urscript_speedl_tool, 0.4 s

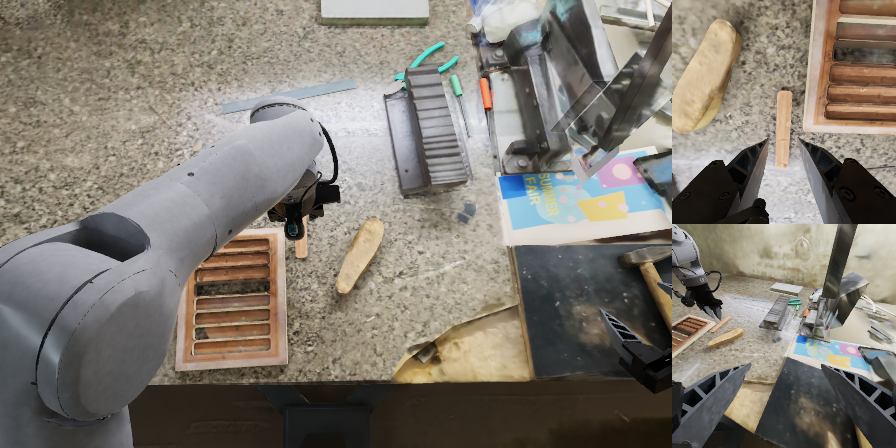R 361 554 99, -30 58 75, 92 -1 38, 82. L -64 743 283, 2 100 1, -99 2 -10, 34. Camera 787, 0 94 34, 100 0 0

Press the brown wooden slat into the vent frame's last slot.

speedl(in_tool([0.000, 0.000, 0.000, 0.00, 0.00, 0.00]), a=5) # right
rq_move(2) # right
speedl(in_tool([-0.015, 0.002, 0.000, -0.04, 0.01, 0.10]), a=5) # left
rq_move(149) # left
